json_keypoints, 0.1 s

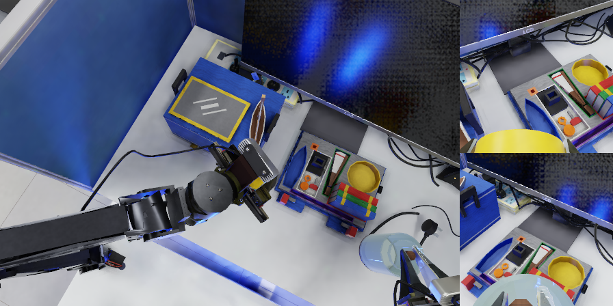R 277 -271 300, 77 51 -37, 55 -83 0, 15. L 331 9 249, 77 -46 -44, -51 -86 -1, 50. Camera 176 10 828, 25 12 -96, 42 -91 0
{"right": {"points": [184.6, -332.9, 344.9, 267.7, -256.9, 300.0, 287.1, -286.0, 300.1]}, "left": {"points": [238.3, 63.7, 301.8, 312.8, -21.3, 248.6, 348.8, 38.6, 249.1]}}

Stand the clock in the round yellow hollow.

{"right": {"points": [184.5, -333.0, 345.2, 271.8, -263.3, 300.2, 282.9, -279.9, 300.3]}, "left": {"points": [257.2, 37.4, 315.9, 333.3, -49.0, 271.3, 365.9, -0.6, 271.4]}}
